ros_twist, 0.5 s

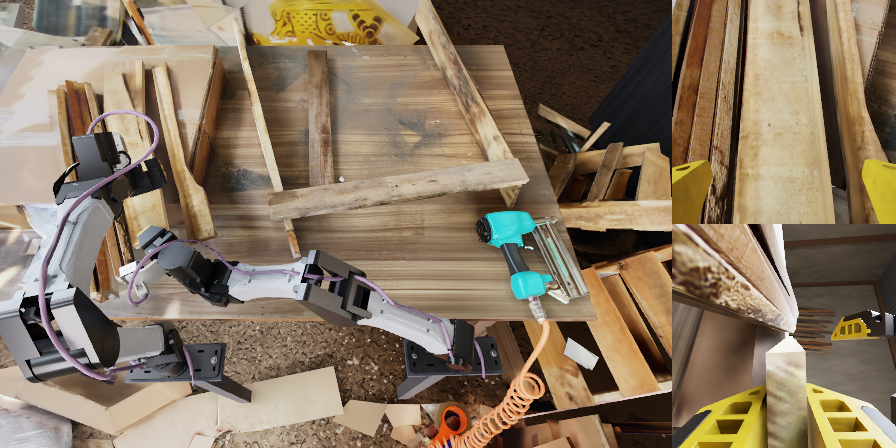R 245 366 160, 63 77 -9, 6 6 100, 19. L 360 404 221, 67 28 -69, 37 -93 -1, 94. Camera -162 -50 903, 50 0 -87, -2 -100 -1

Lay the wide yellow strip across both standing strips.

right_twist: {linear: {x: -0.001, y: -0.001, z: 0.000}, angular: {x: 0.00, y: 0.00, z: 0.00}}
right_gripper: {position: 0.000}
left_twist: {linear: {x: 0.001, y: 0.000, z: -0.001}, angular: {x: 0.00, y: 0.00, z: 0.00}}
left_gripper: {position: 0.094}
